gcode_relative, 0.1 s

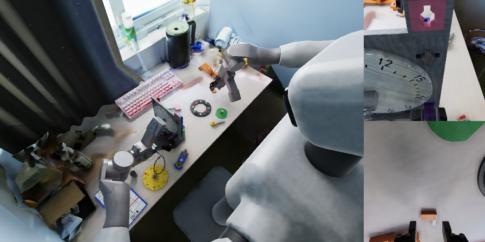R 442 -341 38, 24 -10 -97, 41 91 1, 34. L 364 42 105, 3 -87 -49, -100 -2 -1, 21. Camera 91 256 798, 37 -36 -85, -69 -72 0

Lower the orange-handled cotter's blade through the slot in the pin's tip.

T1 G91 G1 X0.9 Y-0.2 Z-1.3 A0.0 B0.0 C0.0 S34.7
T2 G91 G1 X0.0 Y0.0 Z0.0 A0.0 B0.0 C0.0 S20.8
